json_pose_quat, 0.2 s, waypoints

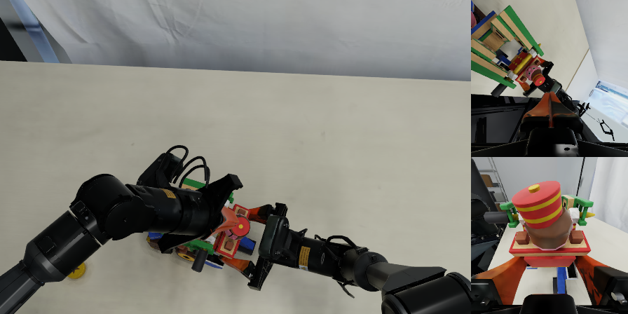R 251 -28 139, 28 90 -33, 96 -29 -1, 87. L 230 -19 300, 23 -60 -77, 43 -65 63, 0. Camera -17 -42 989, 46 2 -89, 4 -100 0
{"right": {"position": [0.251, -0.028, 0.139], "rotation": [0.348, -0.657, -0.481, -0.464], "gripper": 0.087}, "left": {"position": [0.230, -0.019, 0.300], "rotation": [0.339, 0.906, 0.250, 0.031], "gripper": 0.000}}

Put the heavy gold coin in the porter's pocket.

{"right": {"position": [0.246, -0.046, 0.142], "rotation": [0.348, -0.657, -0.483, -0.463], "gripper": 0.088}, "left": {"position": [0.241, 0.003, 0.315], "rotation": [0.347, 0.900, 0.256, 0.066]}}
